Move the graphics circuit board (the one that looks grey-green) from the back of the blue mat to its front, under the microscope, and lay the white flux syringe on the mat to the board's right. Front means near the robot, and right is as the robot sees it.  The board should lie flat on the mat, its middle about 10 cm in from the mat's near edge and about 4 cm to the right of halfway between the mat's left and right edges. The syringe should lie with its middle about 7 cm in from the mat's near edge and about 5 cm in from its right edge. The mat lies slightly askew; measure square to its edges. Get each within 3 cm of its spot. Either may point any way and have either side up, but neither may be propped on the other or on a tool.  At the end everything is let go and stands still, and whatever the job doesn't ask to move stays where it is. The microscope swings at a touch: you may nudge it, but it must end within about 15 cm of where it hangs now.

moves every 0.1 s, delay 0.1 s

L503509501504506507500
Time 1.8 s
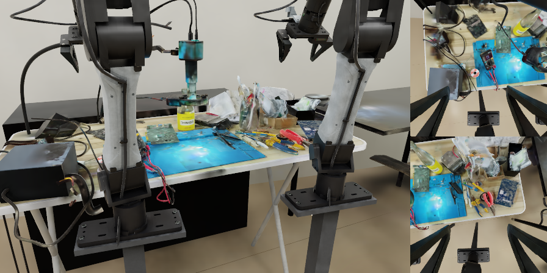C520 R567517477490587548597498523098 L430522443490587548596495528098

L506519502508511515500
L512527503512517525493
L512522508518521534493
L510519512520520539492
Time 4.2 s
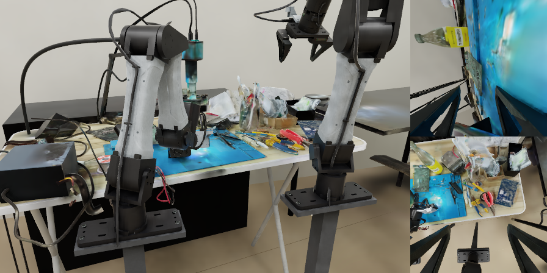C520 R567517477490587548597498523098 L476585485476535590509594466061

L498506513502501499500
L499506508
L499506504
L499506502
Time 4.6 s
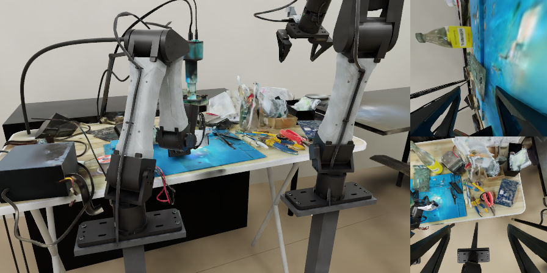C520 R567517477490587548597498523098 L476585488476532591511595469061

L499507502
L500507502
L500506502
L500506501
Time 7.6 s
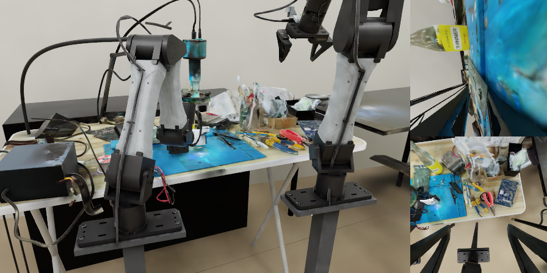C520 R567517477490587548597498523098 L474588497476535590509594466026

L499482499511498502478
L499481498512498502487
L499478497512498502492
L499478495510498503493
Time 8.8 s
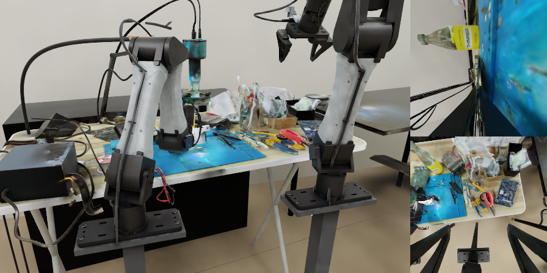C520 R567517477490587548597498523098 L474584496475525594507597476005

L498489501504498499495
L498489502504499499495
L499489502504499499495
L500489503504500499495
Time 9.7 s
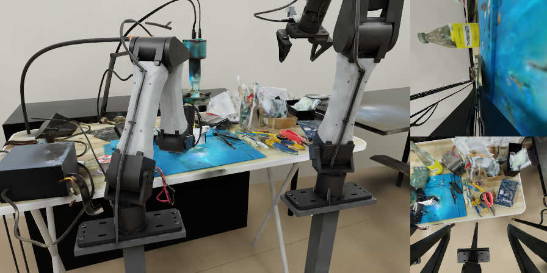C520 R567517477490587548597498523098 L473583496473524593505597477005

L502493502
L502495502
L500498501
hold
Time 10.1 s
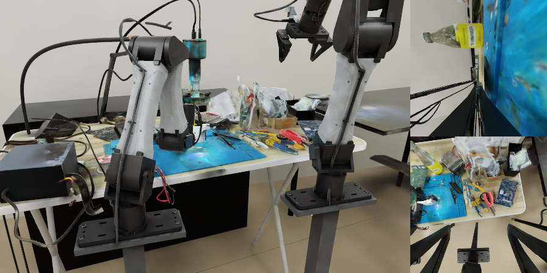C520 R567517477490587548597498523098 L473582496473522594506598479005

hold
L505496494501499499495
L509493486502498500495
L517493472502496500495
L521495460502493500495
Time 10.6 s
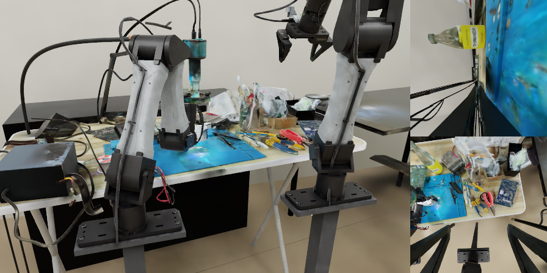C520 R567517477490587548597498523098 L476580494473520594506598481005

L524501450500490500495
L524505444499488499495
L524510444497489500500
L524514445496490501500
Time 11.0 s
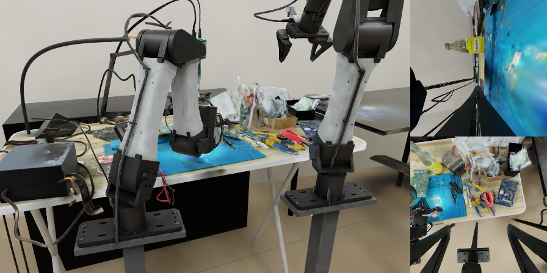C520 R567517477490587548597498523098 L489576480472517594507598484000

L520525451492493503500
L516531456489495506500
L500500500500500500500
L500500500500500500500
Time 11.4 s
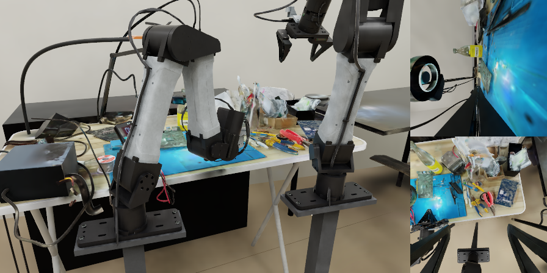C520 R567517477490587548597498523098 L501576468473517595512598486000

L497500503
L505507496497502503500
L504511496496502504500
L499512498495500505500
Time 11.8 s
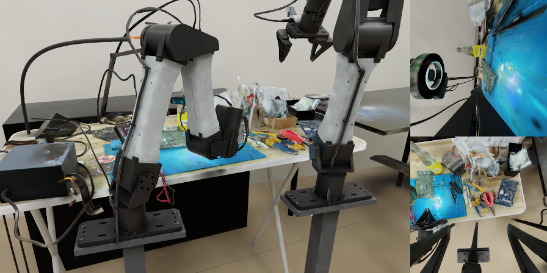C520 R567517477490587548597498523098 L500573469472514595516598490000

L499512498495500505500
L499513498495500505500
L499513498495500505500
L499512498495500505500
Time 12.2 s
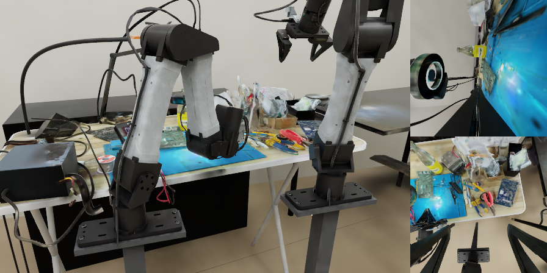C520 R567517477490587548597498523098 L500573469472514595516598490000

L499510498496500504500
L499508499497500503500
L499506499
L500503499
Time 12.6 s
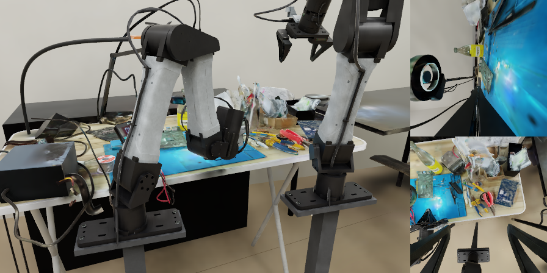C520 R567517477490587548597498523098 L500575468472517594512598486000

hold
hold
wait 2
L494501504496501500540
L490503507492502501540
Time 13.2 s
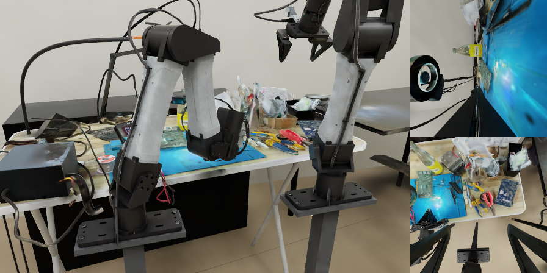C520 R567517477490587548597498523098 L500576468472518594511598485007

L482508513487504502540
L475509518485505502515
L474516519486506502513
L477521518487507502506
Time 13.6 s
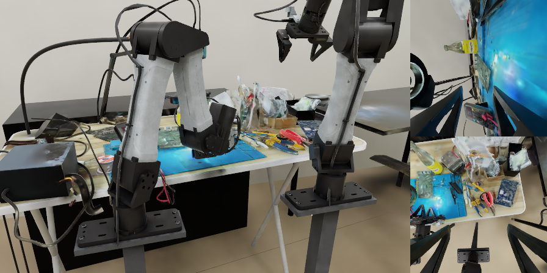C520 R567517477490587548597498523098 L493579472470527592509596475054

L486522515491507502500
L491522513493507501500
L497520511496507501500
L499513511499506500500
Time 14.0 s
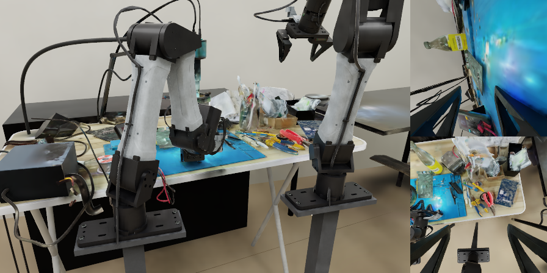C520 R567517477490587548597498523098 L486585476471535589507594466058

L500513509499505500500
L500515506497505501500
L500516502496505502500
L500516499494505502500
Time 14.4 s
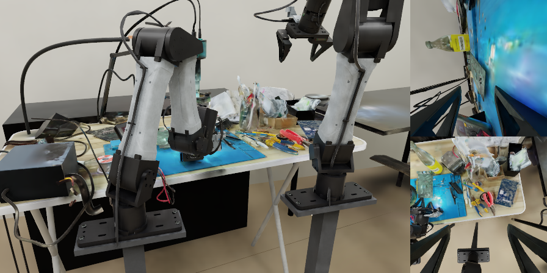C520 R567517477490587548597498523098 L485585480472531591509595470058

L500516498493504503500
L500516497493504503500
L500516497493504503500
L500516497493504503500
L500515496493504503500
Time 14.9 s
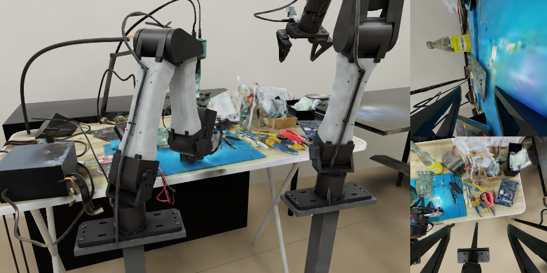C520 R567517477490587548597498523098 L485585480473531591510595471058

L500515496493503503500
L500515495493503503500
L500515495493503503500
L498515502493503503500
L496515509493503503500
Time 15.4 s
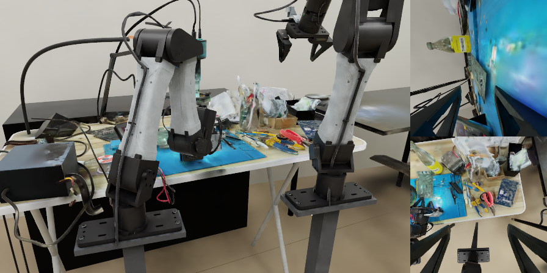C520 R567517477490587548597498523098 L485585481473531591509595471058

L494515514493503503500
L492515515493502503500
L492516513493502503500
L493516511493502503500
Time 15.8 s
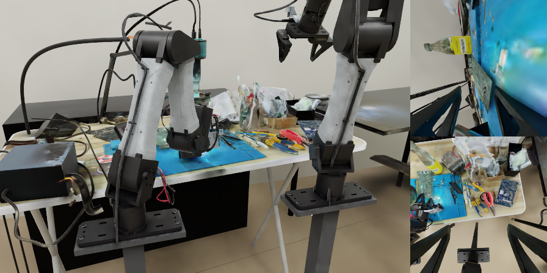C520 R567517477490587548597498523098 L484585487474531592510595471058

L495516505493502503500
L497516499493502504500
L498514496493502504490
L498511495494501504490
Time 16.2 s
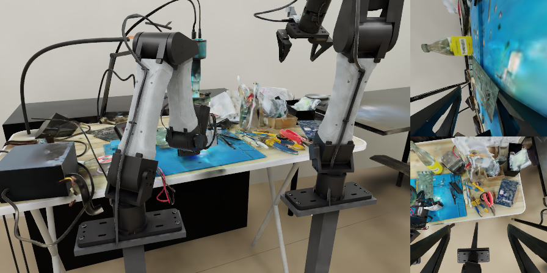C520 R567517477490587548597498523098 L483585490475531592509595470056

L498509495496501504476
L497505495499500504481
L498500495502500503472
L498499494503500503481
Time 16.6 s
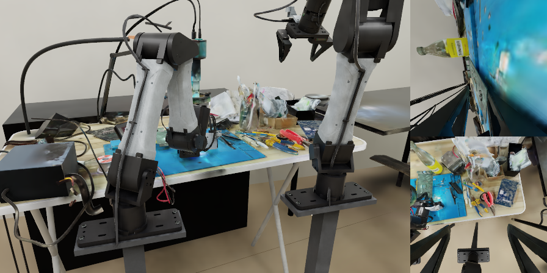C520 R567517477490587548597498523098 L483587489476533591507594468026

L498498494504500503478
L498496493505499504487
L498493493505499504500
L498497490503499506500
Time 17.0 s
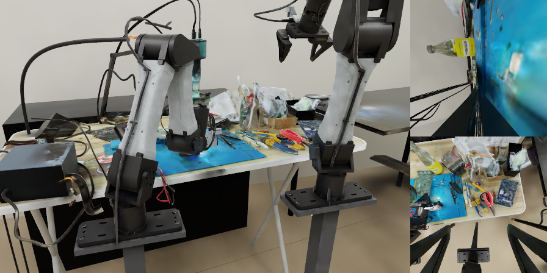C520 R567517477490587548597498523098 L483584490476526594507597475002

L497499490501499506500
L498500492500499505500
L498501493500499504499
L498501494499499503499
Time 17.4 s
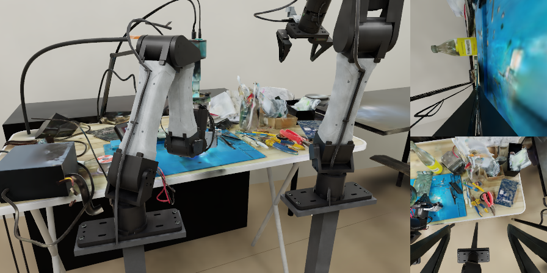C520 R567517477490587548597498523098 L483584489476523594505597477002

L498501494499498503499
L498501494499498503499
L498501494
L498501496
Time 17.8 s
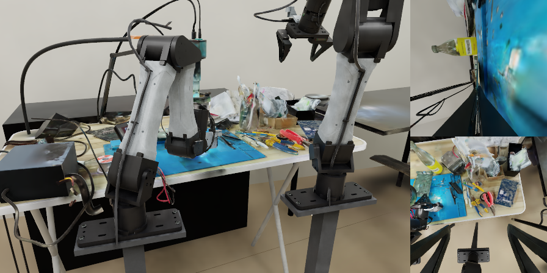C520 R567517477490587548597498523098 L483584488475523594504597477002

L498502497
L498502498
L498502499
L498502499
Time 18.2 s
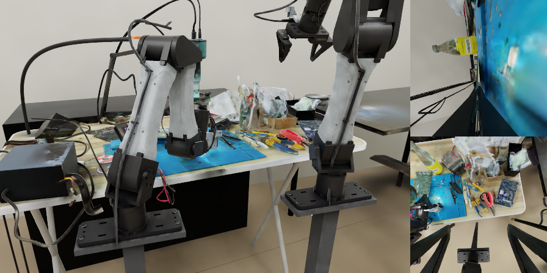C520 R567517477490587548597498523098 L483584487475522594503597478002

L498502499
L498502499
L498502499
L499502499
L499502499
L499502499
L499502499
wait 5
L503497493501499499499
L506492486502498499499
L514490472503495498499
L521488463504493497499
